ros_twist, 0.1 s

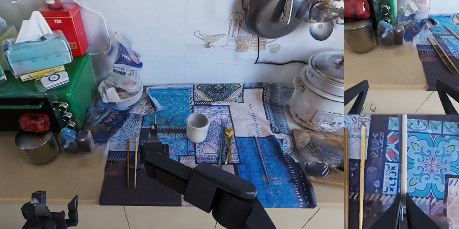R 584 45 52, 48 2 -88, 7 -100 2, 8. L 369 322 126, 94 -1 -35, 0 -100 2, 100. Camera -2 -21 872, 70 1 -71, 1 -100 1

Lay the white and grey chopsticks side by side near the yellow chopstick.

right_twist: {linear: {x: 0.005, y: 0.001, z: -0.039}, angular: {x: 0.00, y: 0.00, z: 0.00}}
right_gripper: {position: 0.000}
left_twist: {linear: {x: 0.000, y: 0.000, z: 0.000}, angular: {x: 0.00, y: 0.00, z: 0.00}}
left_gripper: {position: 0.099}
